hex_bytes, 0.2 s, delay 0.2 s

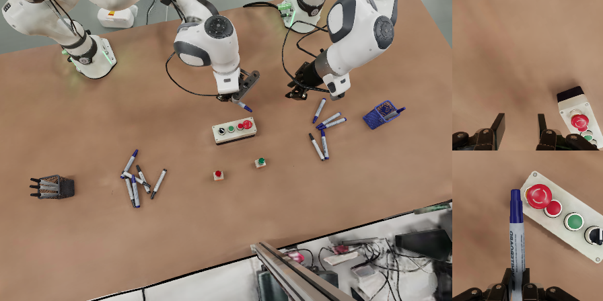R 24 801 442, 12 99 -2, -64 6 -77, 15. L 237 748 443, -35 93 11, -23 3 -97, 40. Camera 951, 0 96 27, 100 0 0

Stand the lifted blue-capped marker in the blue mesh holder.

8357B78088027FB739FFF79B80D8257FF7B37F08A9
